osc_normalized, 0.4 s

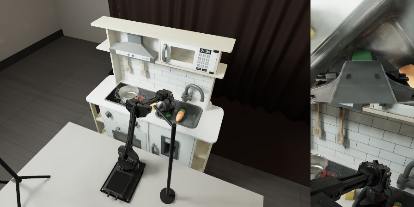R 342 -77 -32, -1 0 -100, 72 -69 0, 39. Camera -436 -312 818, 68 27 -68, 37 -93 0

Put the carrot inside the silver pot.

[0.001, -0.001, 0.078, -0.004, 0.000, 0.000, -0.60]
